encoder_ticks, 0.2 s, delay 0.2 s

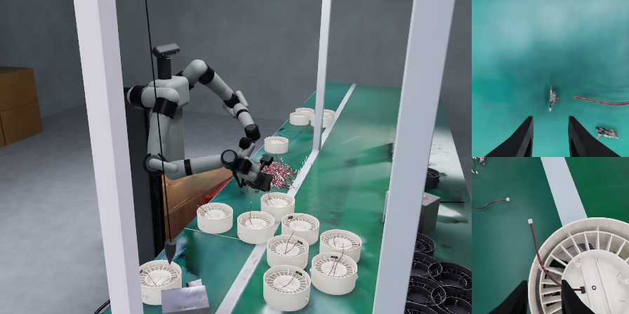R joints -1 32 -14 -118 -14 34 -69, 469 -71 107, 18 69 -70, 96 -26 -2, 24. L joints -37 39 -63 -105 -65 -52 -66, 324 57 49, 0 0 -100, 35 94 0, 25. Camera 892 -1665 845, -31 89 -34, 94 33 0
2033,2407,1886,702,1892,2439,1263,24,1631,2497,1334,850,1309,1452,1294,25

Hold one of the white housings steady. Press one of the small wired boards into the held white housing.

2043,2415,1865,687,1880,2428,1263,25,1631,2497,1334,850,1309,1452,1294,26
